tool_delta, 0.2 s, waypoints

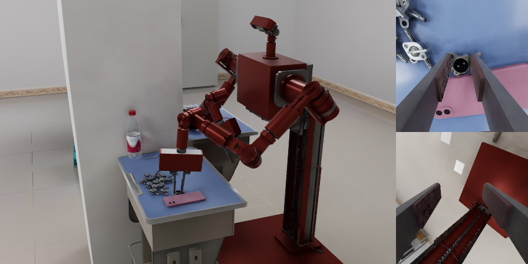R 172 799 1835, 40 81 -44, -55 59 59, 53. L -78 809 1556, -9 99 8, 99 8 12, 23. Camera 830, 0 34 94, 100 0 0

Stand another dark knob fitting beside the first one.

R500500500500500500501 L500500500500500500490
